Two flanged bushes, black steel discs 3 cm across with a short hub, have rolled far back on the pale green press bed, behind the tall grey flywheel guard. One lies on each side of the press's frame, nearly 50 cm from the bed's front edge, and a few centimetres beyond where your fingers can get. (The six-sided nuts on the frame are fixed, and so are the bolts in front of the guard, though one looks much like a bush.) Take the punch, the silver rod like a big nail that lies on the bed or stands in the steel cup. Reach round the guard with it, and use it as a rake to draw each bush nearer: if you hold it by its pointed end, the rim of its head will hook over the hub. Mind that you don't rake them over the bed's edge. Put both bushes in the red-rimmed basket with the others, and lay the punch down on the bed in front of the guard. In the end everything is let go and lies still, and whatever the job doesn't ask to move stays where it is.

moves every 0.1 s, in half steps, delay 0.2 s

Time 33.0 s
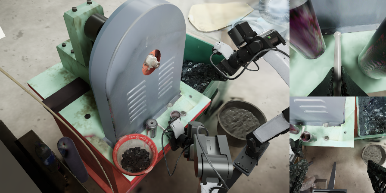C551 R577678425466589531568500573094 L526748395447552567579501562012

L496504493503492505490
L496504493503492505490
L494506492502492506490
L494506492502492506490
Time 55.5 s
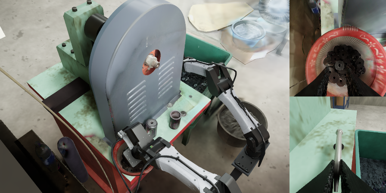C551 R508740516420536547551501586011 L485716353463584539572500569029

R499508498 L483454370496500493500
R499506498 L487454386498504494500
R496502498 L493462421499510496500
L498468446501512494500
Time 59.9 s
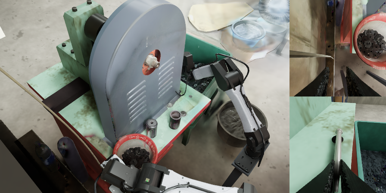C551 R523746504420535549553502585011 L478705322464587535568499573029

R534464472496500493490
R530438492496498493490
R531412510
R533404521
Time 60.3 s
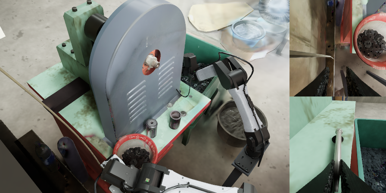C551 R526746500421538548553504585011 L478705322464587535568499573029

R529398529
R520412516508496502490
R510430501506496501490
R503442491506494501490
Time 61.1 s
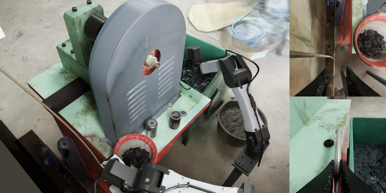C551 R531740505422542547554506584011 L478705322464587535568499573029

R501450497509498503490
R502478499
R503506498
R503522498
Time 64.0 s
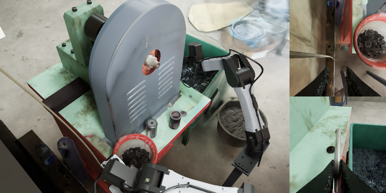C551 R533735504422541547553504585011 L478705322464587535568499573029

R599394414499490491490
R597392397502488492490
R599414378499488496490
R601440367495488496490
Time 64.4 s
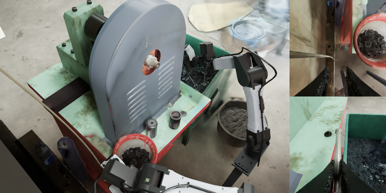C551 R551727496426547548556502583011 L478705322464587535568499573029

R605454358494490499490
R606456357496492501490
R595454347497490502490
R585454342498488504490
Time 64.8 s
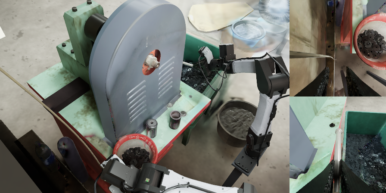C551 R569721480428550549557501582011 L478705322464587535568499573029

R541468328498478504490
R505488314493468504490
R449518323492458506490
R408540338490454507490
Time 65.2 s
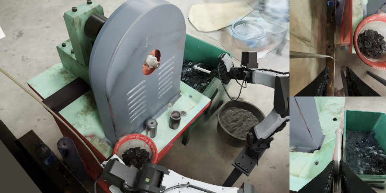C551 R585715457428548551557497582011 L478705322464587535568499573029

R397568379491458511490
R409578419496468515490
R436566468505484518490
R447556497509492521490
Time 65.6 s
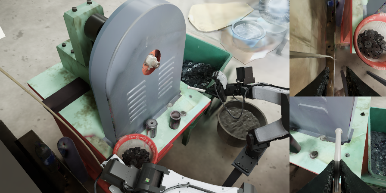C551 R572727435420550533539503592011 L478705322464587535568499573029

R455538511514496522490
R458528521517498522490
R466518518518498519490
R471512514517498515490
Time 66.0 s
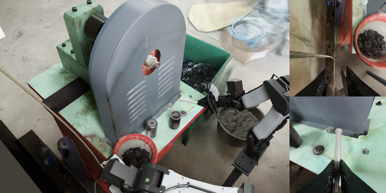C551 R567742434416546530537507593011 L478705322464587535568499573029

R478502510516498513490
R482502505512496511490
R487504499507496507490
R489508495504496507490
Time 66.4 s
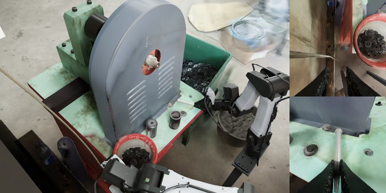C551 R564747436415541532537504593011 L478705322464587535568499573029

R490502492503496505490
R492500488
R494498487
R494498487496496501490
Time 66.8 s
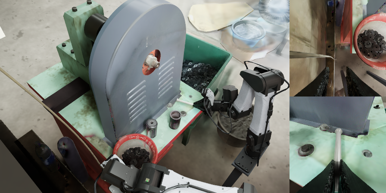C551 R564748437414538534537500593011 L478705322464587535568499573029

R493500486494496502490
R493502486494496502490
R494502487494496502490
R496500491
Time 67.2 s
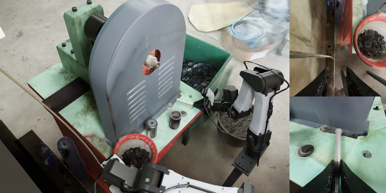C551 R564748437414537534537500593011 L478705322464587535568499573029

R497500492
R497500492
R497500492
R498500494
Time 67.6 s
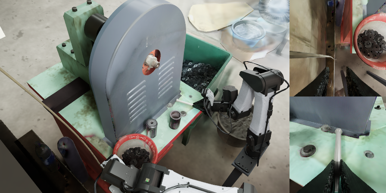C551 R563748437413538533537502593011 L478705322464587535568499573029

hold
hold
R502502499499500498514
R500502500499500498507
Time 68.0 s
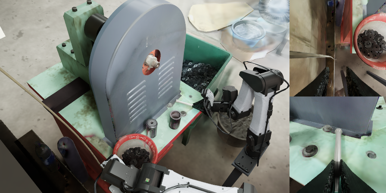C551 R563748436413537532536502593011 L478705322464587535568499573029

R501500502500500500521
R501500502500502500513
R501500502499502498509
hold
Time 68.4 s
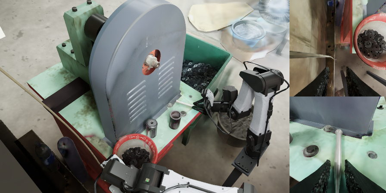C551 R563748436413537532535503594029 L478705322464587535568499573029

R501480502
R503462501
R511436498499502496500
R520426494496502491500
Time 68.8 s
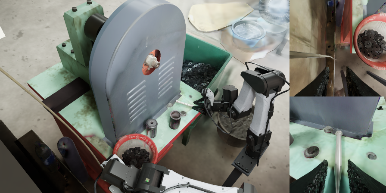C551 R563746436413537532535502594033 L478705322464587535568499573029

R534424489489502483500
R544426487484502479500
R569428507477508477500
R590436519472514476500
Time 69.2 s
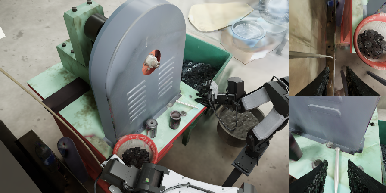C551 R565725436413535535536495593033 L478705322464587535568499573029

R599462559471522481510
R597484584472526487510
R543518608478520493508
R492536628483512497500
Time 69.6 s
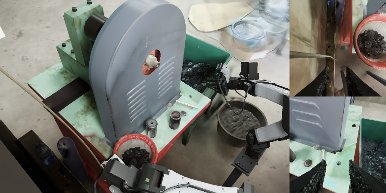C551 R578712445421543543546496588040 L478705322464587535568499573029

R440540634491504497500
R414530644
R400518646512504499500
R396518647513504501500
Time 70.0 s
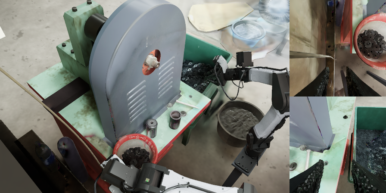C551 R574720464424551539549507587045 L478705322464587535568499573029

R395522642512506499500
R395524638510506501500
R394528622510506501500
R393532613507506500500
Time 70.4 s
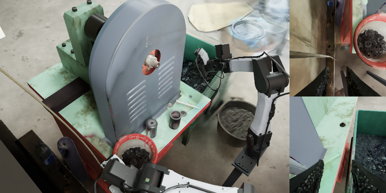C551 R556724483423551538547505588045 L478705322464587535568499573029

R394538600504508499500
R393542591504508499500
R395552577501506497500
R399564568498506497500
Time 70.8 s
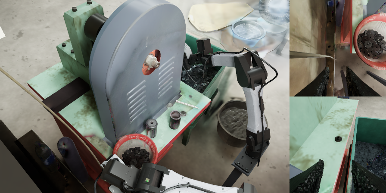C551 R539726496421548539545503589045 L478705322464587535568499573029

R406576558494504494500
R412586549493502493500
R433584537493502493500
R453578527491504494500
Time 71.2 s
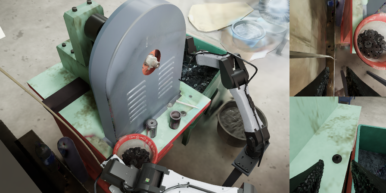C551 R518731507419545538543500590045 L478705322464587535568499573029

R482566517490506492500
R498550516493508493500
R506542513496508493500
R506540513497506495500
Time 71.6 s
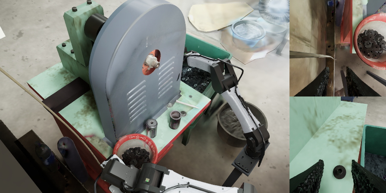C551 R511736509420547536542502591045 L478705322464587535568499573029

R504538514497506495500
R504538514498506497500
R505536511498506497500
R506528506
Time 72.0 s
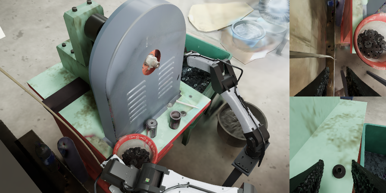C551 R511737509420548537543502590045 L478705322464587535568499573029

R503514505
R502502503
hold
hold
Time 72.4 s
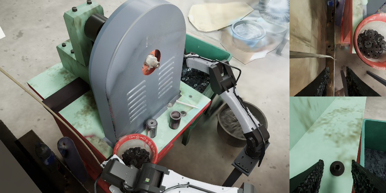C551 R512741510422550538545502589045 L478705322464587535568499573029

hold
R498506501501500502486
R494510499501498502486
R492516498501498502492
R491518497
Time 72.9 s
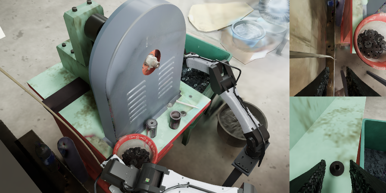C551 R512741510422550538545502589032 L478705322464587535568499573029

R491518497500498500493
R489512498503498501493
R486508497
R486504497
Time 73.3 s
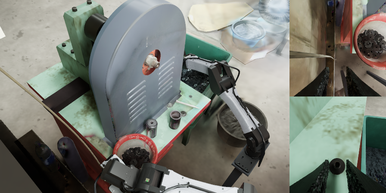C551 R512745510422551537545504589026 L478705322464587535568499573029

R486504497
R486506497
R489512498
R491520497
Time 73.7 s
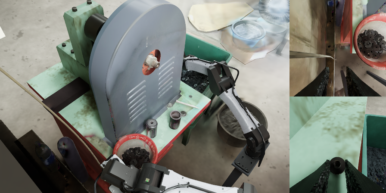C551 R511746510422551537545503589026 L478705322464587535568499573029

R491522494
R491520494
R491520494
R492524496
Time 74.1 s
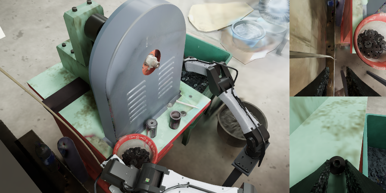C551 R511749510422550538545503589026 L478705322464587535568499573029

R493530493
R494536492
R495542489
R500500500500500500500
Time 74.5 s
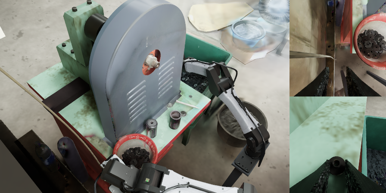C551 R511749511421548539545501589026 L478705322464587535568499573029

R500500500
hold
hold
R499502498500500500474
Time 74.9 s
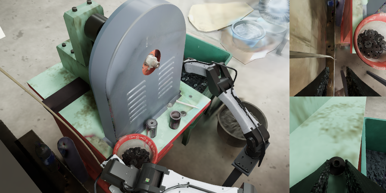C551 R510749511421547540545500589026 L478705322464587535568499573029

R499500498500500500474
R501500497499500498490
R501500497499500498490
R499498498500500500490
